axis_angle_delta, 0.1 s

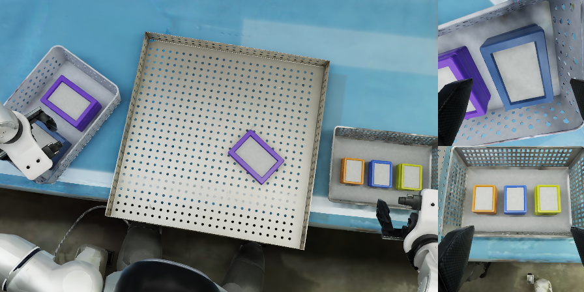R 270 -340 140, 61 12 -78, 16 -99 -3, 85. L 214 353 95, 1 1 -100, -77 63 0, 84. Camera 135 -35 966, 19 5 -98, 25 -97 0

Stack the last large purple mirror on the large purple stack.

right position: 0.0 0.0 0.0; gripper: 8.5
left position: 0.4 -0.3 0.2; rotation: -0.73 -0.57 -0.38 1.1
